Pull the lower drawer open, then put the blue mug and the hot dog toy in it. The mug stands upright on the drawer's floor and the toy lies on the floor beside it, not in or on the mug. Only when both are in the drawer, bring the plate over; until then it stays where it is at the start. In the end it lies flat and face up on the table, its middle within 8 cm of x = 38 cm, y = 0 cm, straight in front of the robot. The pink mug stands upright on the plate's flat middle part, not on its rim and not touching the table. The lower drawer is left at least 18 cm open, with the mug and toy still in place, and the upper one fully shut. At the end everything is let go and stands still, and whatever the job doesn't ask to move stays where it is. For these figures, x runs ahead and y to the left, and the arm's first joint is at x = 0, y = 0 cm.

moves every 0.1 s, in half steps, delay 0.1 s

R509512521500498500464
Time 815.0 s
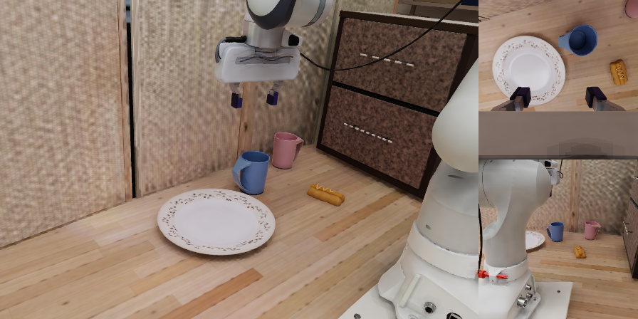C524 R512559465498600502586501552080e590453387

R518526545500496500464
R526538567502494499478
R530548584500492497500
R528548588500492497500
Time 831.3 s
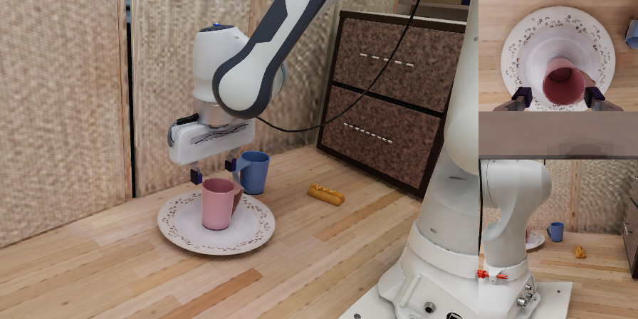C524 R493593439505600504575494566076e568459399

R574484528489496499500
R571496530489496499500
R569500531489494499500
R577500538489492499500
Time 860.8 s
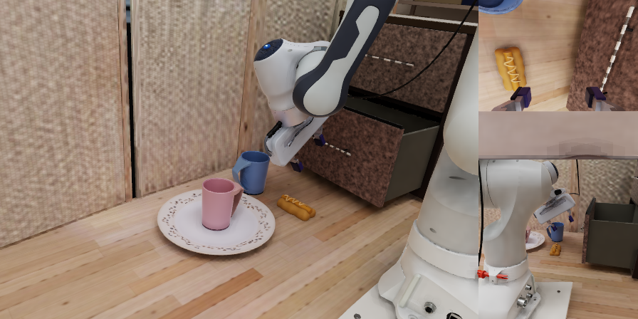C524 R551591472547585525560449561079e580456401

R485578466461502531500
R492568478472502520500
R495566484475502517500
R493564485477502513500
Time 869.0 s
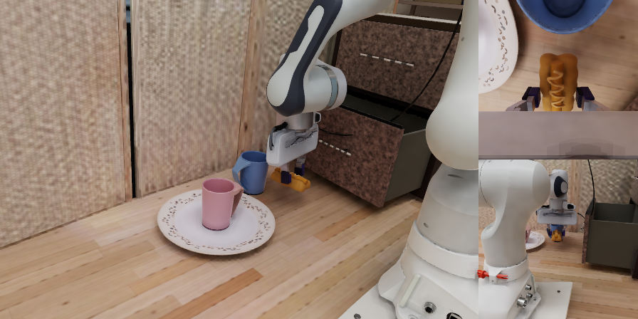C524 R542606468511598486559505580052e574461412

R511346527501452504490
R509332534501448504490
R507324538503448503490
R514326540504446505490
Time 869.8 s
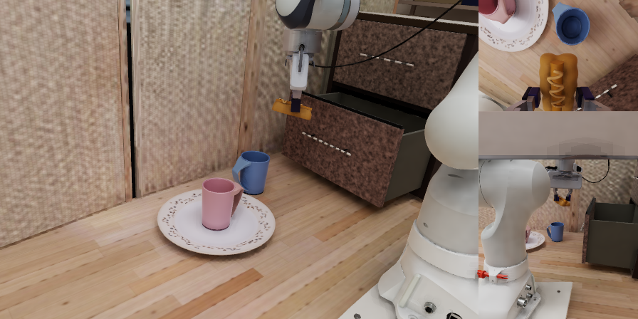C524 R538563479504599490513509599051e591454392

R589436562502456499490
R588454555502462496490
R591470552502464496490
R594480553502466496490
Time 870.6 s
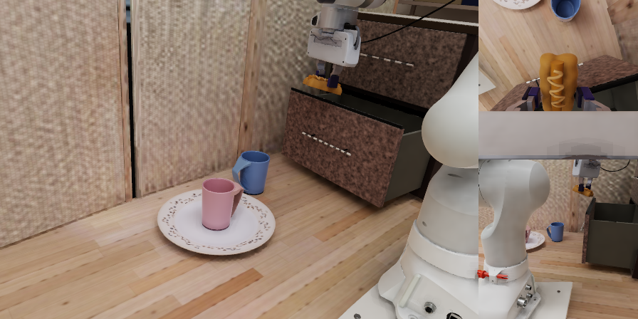C524 R559550497498600494471506595051e595454393

R588496558498472494490
R576496546498478494490
R576500546496478495490
R575504548495476497490
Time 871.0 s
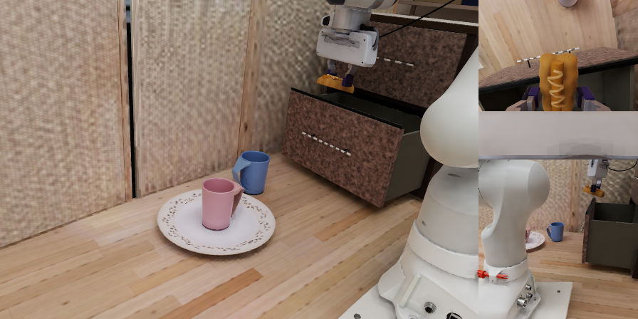C524 R570550505498600495458504590051e594455397

R581506553494474499490
R566506544494480499490
R555530536494484499490
R544552529494486499490
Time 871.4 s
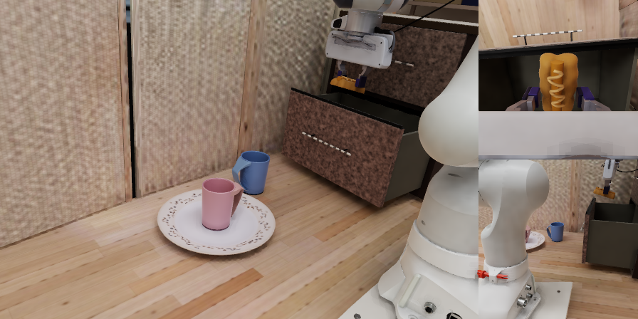C524 R579552511498600495447503585051e593455402

R539566525494488499490
R529580520496494498490
R521588514
R511590507
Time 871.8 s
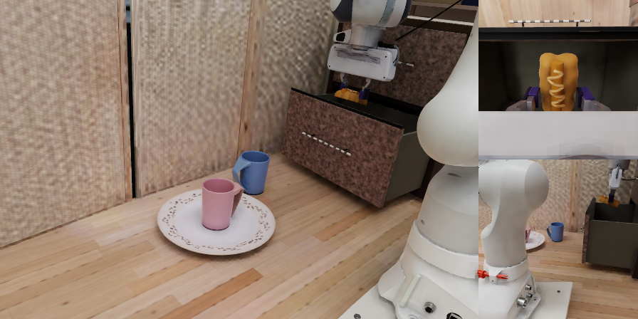C524 R584562514497600492440505580051e590458409

R506594501
R503594495
R502592490
R501592489
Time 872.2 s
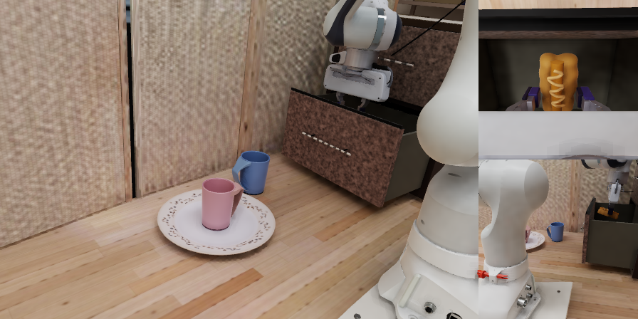C524 R584575515498600492440506580051e586461416

R501592489
R501590489
R500584490
R501574492
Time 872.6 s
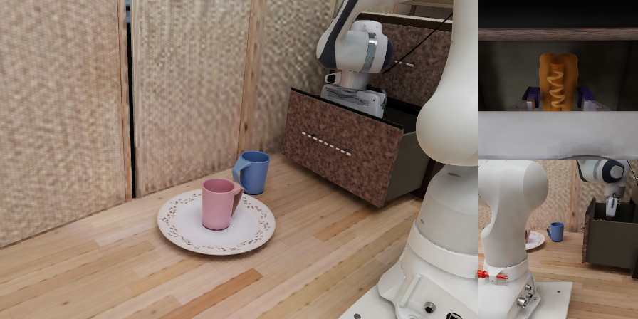C524 R583589514498600492441506580051e582465423

R501560492
R502546493
R502528493
R503518495
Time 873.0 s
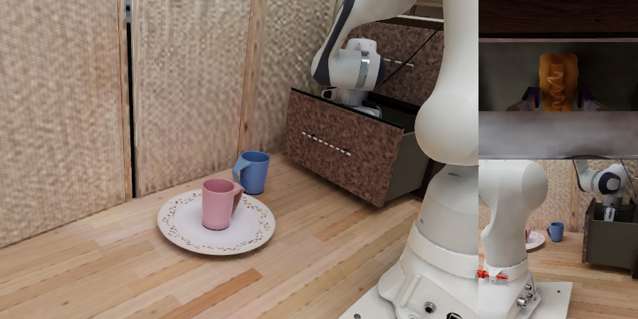C524 R582601514499600491441506580051e579469430

R505514496
R505514496
R505514496
R505516496
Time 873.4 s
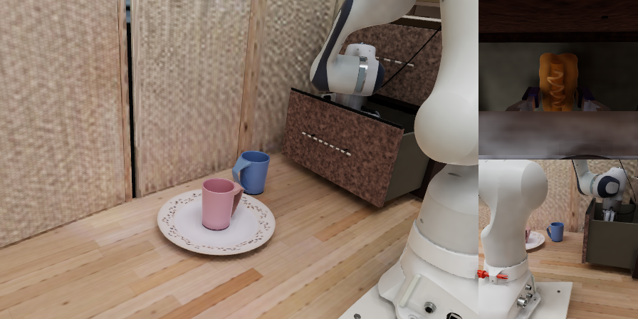C524 R582604514499600491441506580051e578471431

R503516497
R503514497
R503508497
hold
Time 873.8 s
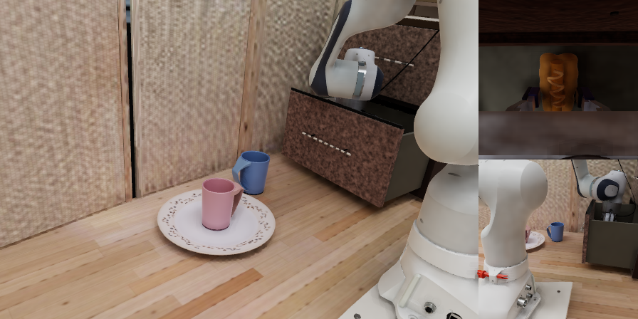C524 R582607513499600491441506580051e578472433

R503496500
R503496500
R503496500
R502496499
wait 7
R502496499500500500521
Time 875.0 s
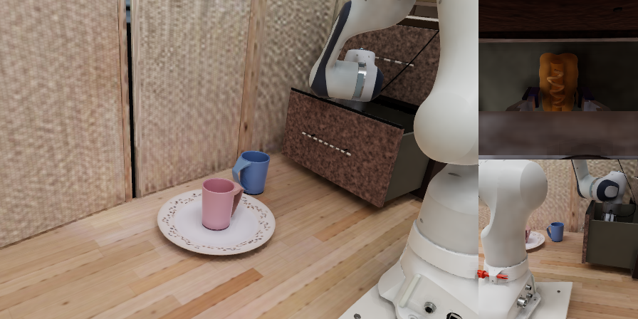C524 R583607513499600492441506581051e578472433

R502496499500500500521
R502496499500500500518
hold
hold
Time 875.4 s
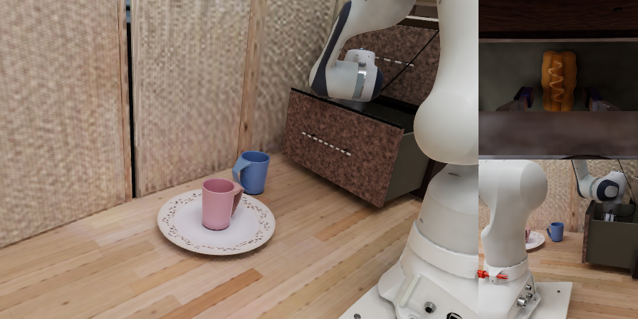C524 R583607513499600492441506581071e578472433

hold
hold
R500468497
R499436496
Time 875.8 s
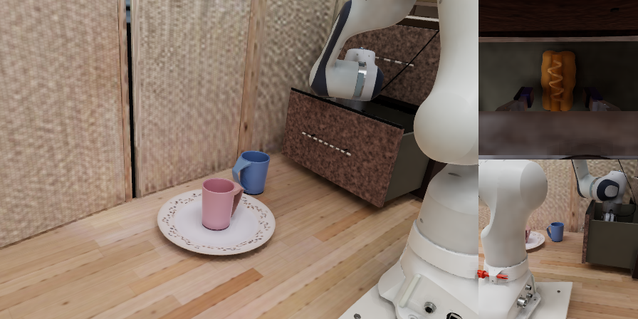C524 R583607514498600492441506581071e578472432

R497390493
R496354488
R493332482
R491326479497504497500
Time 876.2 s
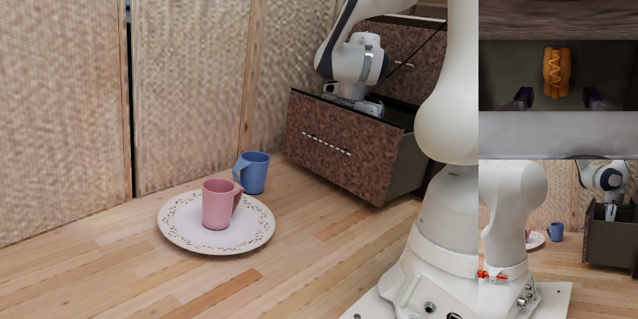C524 R583593515497600493440504580071e582466425

R490330478498512494500
R487336477498518494500
R474344475498526491500
R461348477497532490500
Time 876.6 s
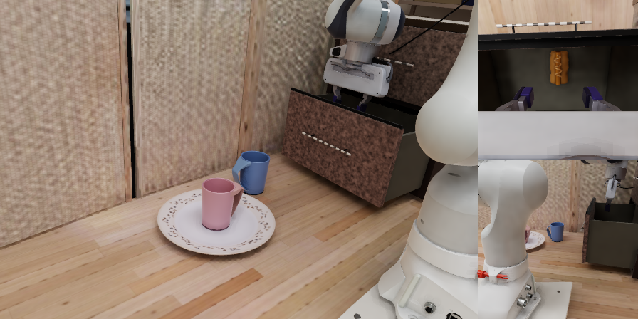C524 R581567512495600493444503583071e589458410

R440392477497532490473
R424434476497530490473
R413472475497526487484
R435496483497520487500
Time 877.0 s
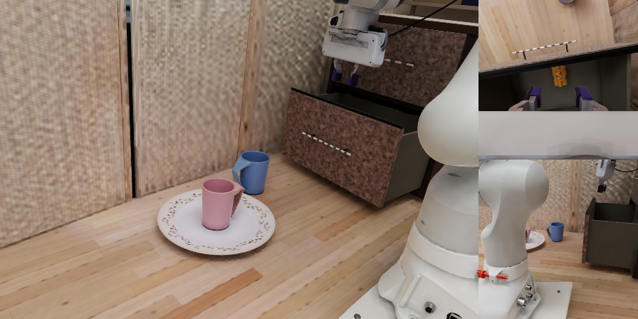C524 R572550508494600493457503590046e593455400

R434512482497518487500
R434522482496518488500
R424528479498520488500
R433528484500516490500
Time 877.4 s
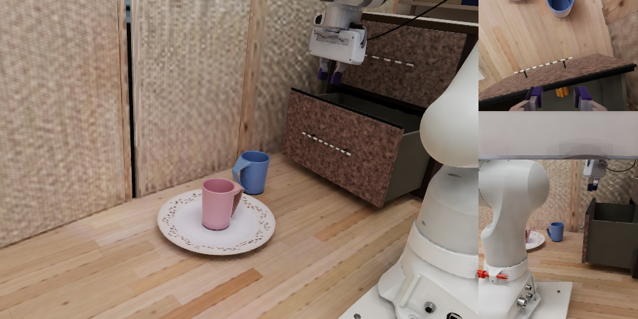C524 R561550505495600492465506593044e592455399

R427530487500516490500
R425534486501518492500
R415538487501520492500
R427536492501518492500
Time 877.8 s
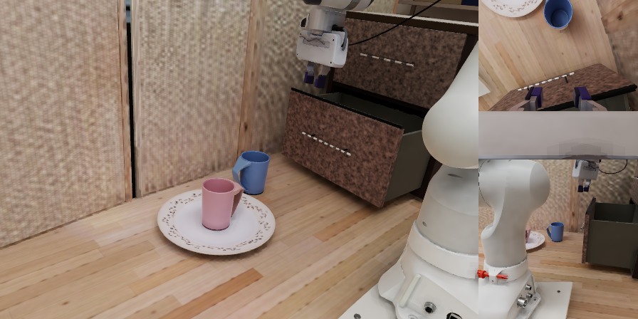C524 R550553501496600492471507595044e590455399

R422538493499518493500
R418540494499520493500
R408542492501522494500
R418538494499518496500
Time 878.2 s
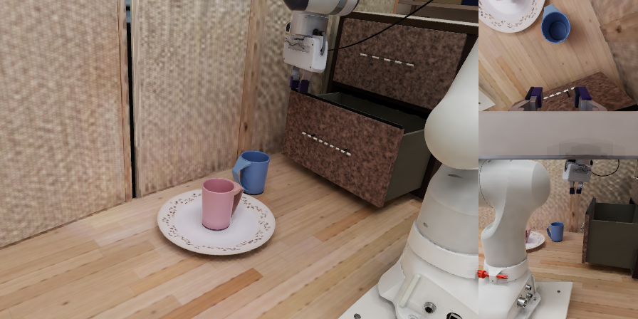C524 R540556497498600492478507597044e587455400

R414542492499520496500
R413546494499522498500
R404550493499524498500
R416544498499520498500
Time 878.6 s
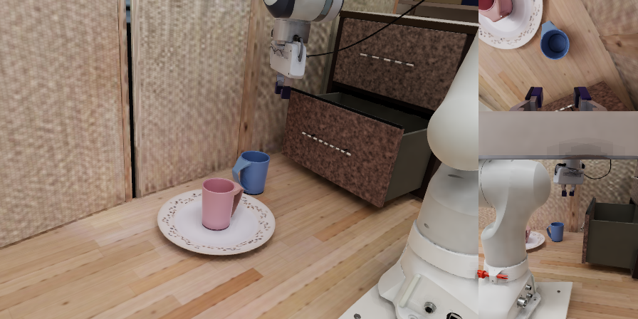C524 R531560495498600492484507598044e584456402

R427562502497522497500
R437578508497524497500
R440594512497528497500
R450582512497522497500
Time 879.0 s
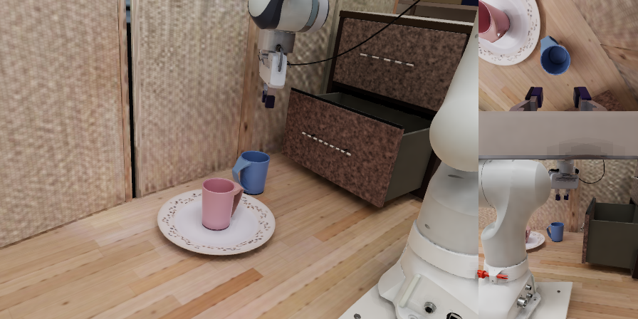C524 R521567492498600492494507600044e579458405

R464590516499522496500
R477590519497520497500
R484590521499520498500
R488586520499520498500
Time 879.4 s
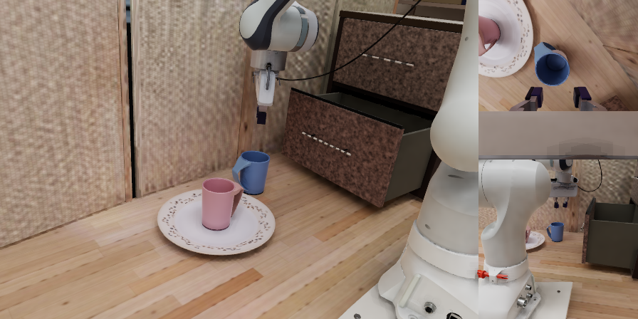C524 R519577493499600492501508600044e574460410

R490568516499516498500
R493560516499514498500
R494550515499514498500
R494546515499514498500
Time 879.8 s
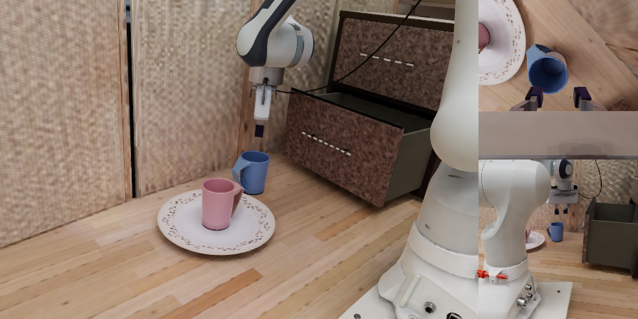C524 R519587494499600492507508599044e570463414

R493544513499512498500
R493542513499512498500
R492542512500510500500
R492540512500510500500
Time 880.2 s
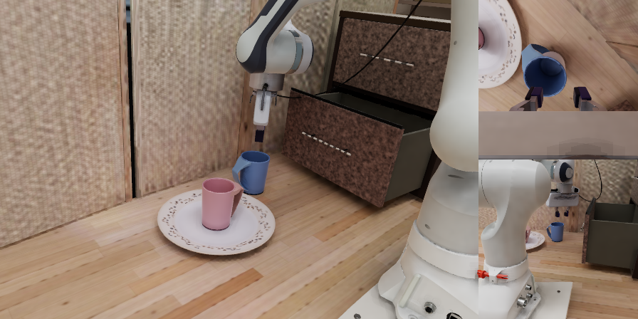C524 R520590494499600492510508599044e568465416

R492540512499510498500
R493536511499510498500
R492532509499510498500
R490526510500508500500
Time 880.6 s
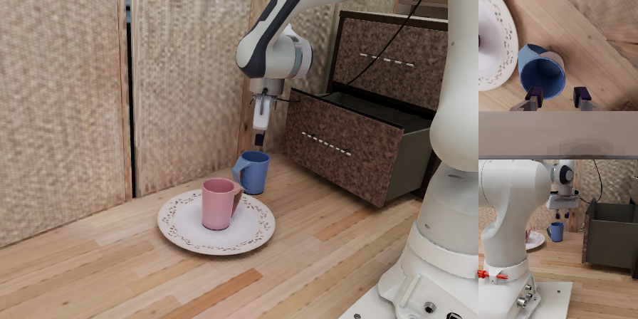C524 R520593495499600492512508599044e567466417

R489522509498508501500
R489520509498506501500
R489520509497506500500
R489520509
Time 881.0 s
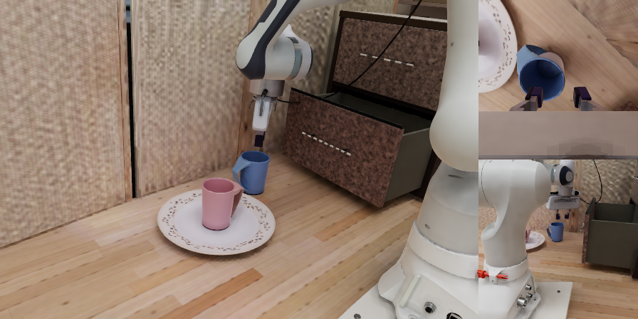C524 R520594495499600492513508599044e567466418

R489514509
R491508508
R493502503
hold
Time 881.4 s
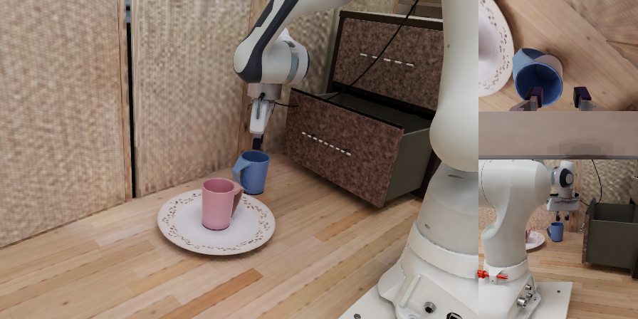C524 R519596496499600492515509599044e565468420

R502494499
R503494497
R505496496
R503496495
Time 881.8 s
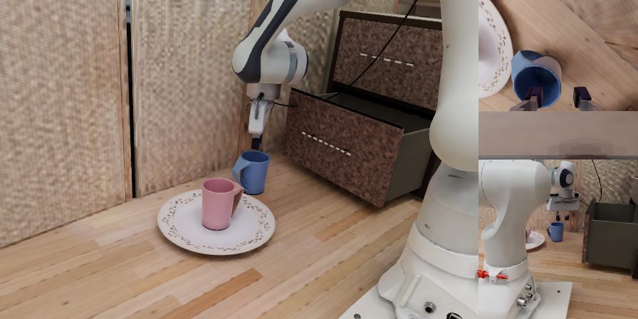C524 R518596497499600492515508598044e565468420

R502496493
R502496493
R503496495
R503496495
R503496495
R503512495
R503528495
R503540495
R503548497
R501550504
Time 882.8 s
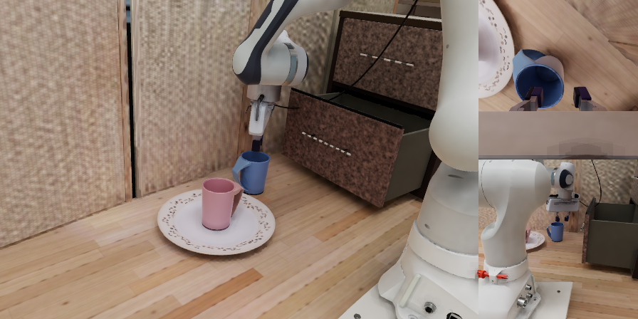C524 R519597495499600491515509598044e565468420

R501544507
R499540508
R498536510
R498534510
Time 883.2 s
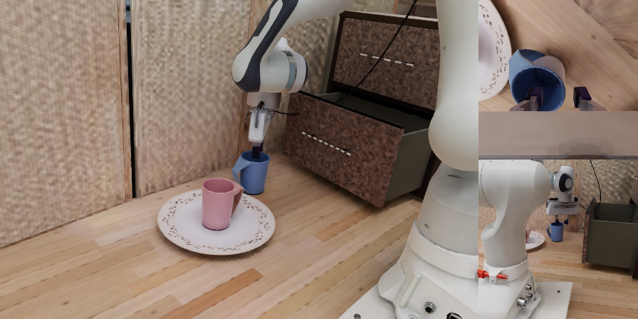C524 R519602495500599490516510598044e563470422

R498536510
R498536510
R498534510504496502500
R498528510504496502500
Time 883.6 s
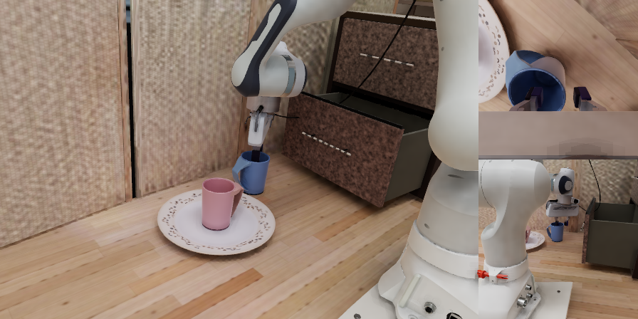C524 R519604494500599490517510598044e563471423

R498522510504496502500
R498518510
R498516510
R499516508
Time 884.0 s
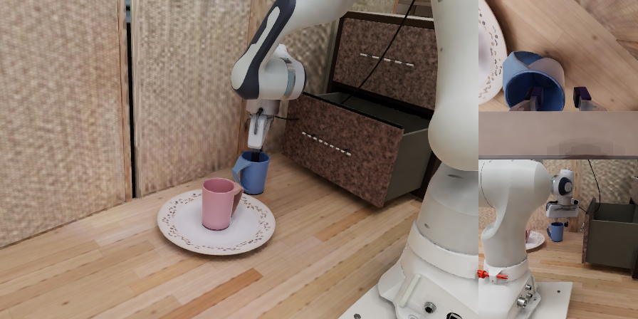C524 R519606495499600491516509598044e562472424

R499512506
R498508504500498500460
R498502504500500500460
R495498504500500500470
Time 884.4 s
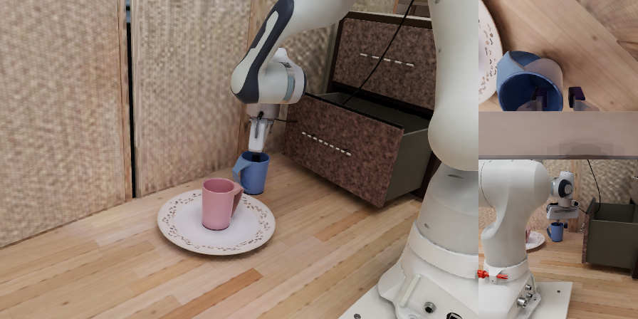C524 R519608495499600492515508599020e561473425

R495496504500500500490
R497496503500500500492
R498498501500500500492
R500498500500500500492
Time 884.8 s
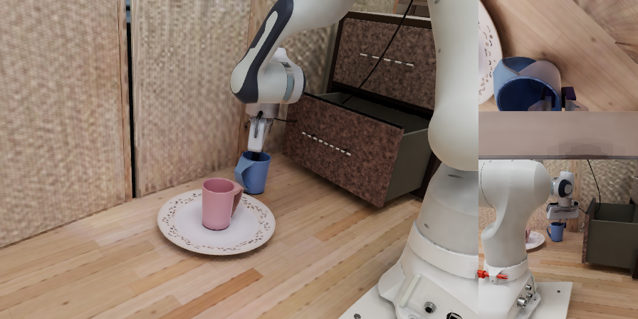C524 R519608496499600492515508599009e561473425

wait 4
R503468500
R504436499
R520392499499494498492
R539354497499488498492
R559328496500482497492
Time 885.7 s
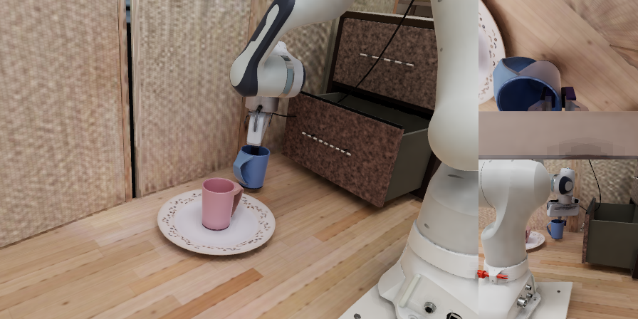C524 R518602497498600492514509599009e563471423

R556366493502484496492
R564370487502484496492
R570374482501480494492
R579364483502476493492
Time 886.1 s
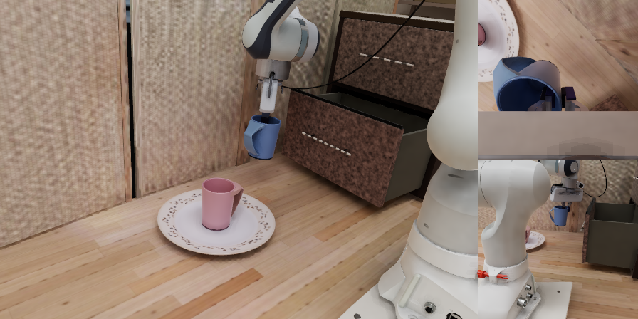C524 R522583499496600491508509599009e571463415

R583348485502476493492
R584338486503476495492
R588338488503476495492
R588340491505476493492
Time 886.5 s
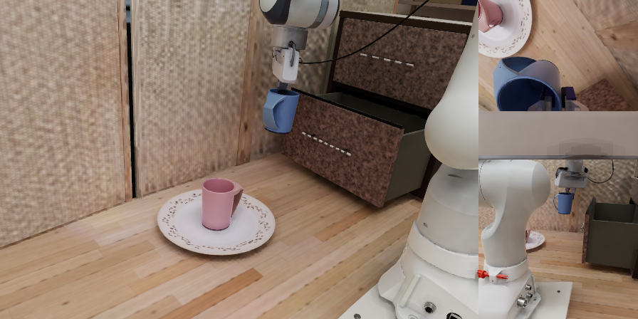C524 R532561499497599490495509599009e582457405

R604356495504476492492
R618370500504474492492
R624406500504476492492
R622436501504480492492
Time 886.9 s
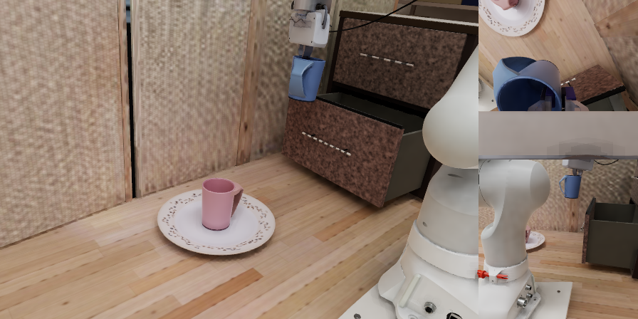C524 R544540499498600491483508598009e591454396

R618458500502482490492
R590474497501488492492
R590484497501488492492
R596488497502488490492
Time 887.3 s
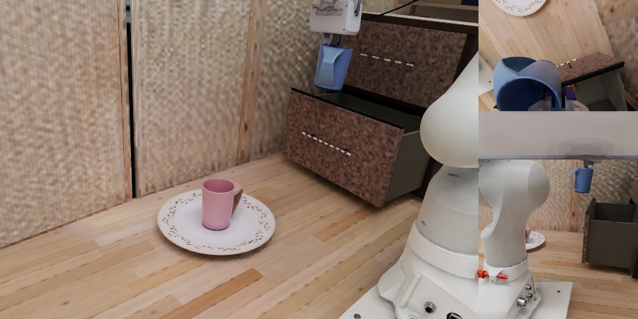C524 R558533500498600491475508596009e595454392

R610492496502486490492
R595492493502490490492
R596492489501490492492
R600494486501488492492
